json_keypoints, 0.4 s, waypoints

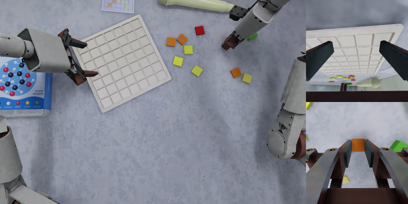R 513 -282 27, -1 1 -100, 75 -67 -1, 24. L 475 121 7, 15 -45 -88, 95 32 0, 78. Camera 286 -12 587, 11 -7 -99, -5 -100 6
{"right": {"points": [514.0, -283.0, 146.6, 496.6, -267.2, 26.8, 529.5, -296.5, 26.3]}, "left": {"points": [457.1, 175.4, 112.1, 521.9, 137.3, 6.5, 429.0, 105.5, 6.6]}}

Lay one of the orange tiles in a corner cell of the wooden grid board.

{"right": {"points": [513.3, -276.5, 163.0, 497.1, -266.6, 43.0, 530.2, -284.7, 43.0]}, "left": {"points": [456.2, 175.5, 110.4, 520.7, 138.3, 4.3, 427.9, 106.2, 4.5]}}
